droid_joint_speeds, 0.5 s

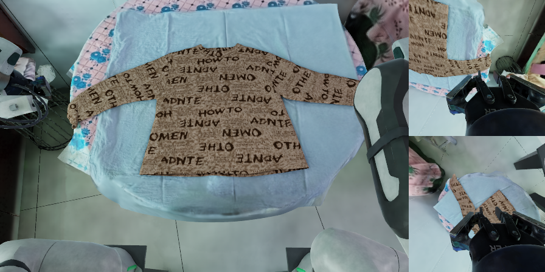R joints -25 -52 11 -156 16 121 -78, 355 -369 340, 30 -1 -95, -78 57 -25, 42. L joints -3 -25 28 -146 4 140 7, 441 494 271, 30 -3 -95, -24 96 -11, 41. Camera -5 -4 933, 44 4 -90, 2 -100 -4

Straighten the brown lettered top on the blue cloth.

[0.00, 0.00, 0.00, 0.00, 0.00, 0.00, 0.00, 0.52, 0.01, 0.00, -0.01, 0.00, -0.01, 0.01, 0.01, 0.55]
